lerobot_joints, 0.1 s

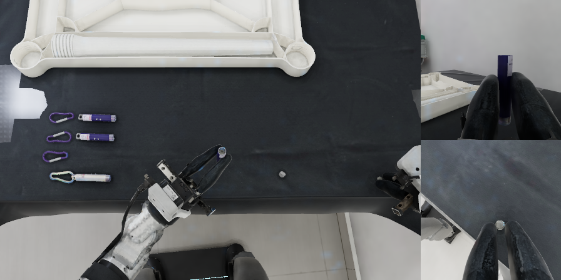R joints -40 -95 80 26 78 -16 42, 225 -353 33, 47 33 -82, 57 -82 -1, 8. L joints -30 17 -41 21 -28 -43 -17, 277 -50 134, 55 -76 35, -81 -59 1, 12. Camera 149 -8 719, 26 -5 -96, -11 -99 3
{"right_j1.pos": -40.3, "right_j2.pos": -95.1, "right_j3.pos": 80.3, "right_j4.pos": 26.0, "right_j5.pos": 78.2, "right_j6.pos": -15.7, "right_j7.pos": 41.8, "right_grip.pos": 10, "left_j1.pos": -30.1, "left_j2.pos": 17.1, "left_j3.pos": -41.1, "left_j4.pos": 20.8, "left_j5.pos": -27.6, "left_j6.pos": -43.1, "left_j7.pos": -17.4, "left_grip.pos": 15}

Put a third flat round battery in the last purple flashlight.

{"right_j1.pos": -41.7, "right_j2.pos": -97.3, "right_j3.pos": 80.2, "right_j4.pos": 21.6, "right_j5.pos": 76.8, "right_j6.pos": -14.5, "right_j7.pos": 40.6, "right_grip.pos": 6, "left_j1.pos": -30.1, "left_j2.pos": 17.1, "left_j3.pos": -41.1, "left_j4.pos": 20.8, "left_j5.pos": -27.6, "left_j6.pos": -43.1, "left_j7.pos": -17.4, "left_grip.pos": 0}
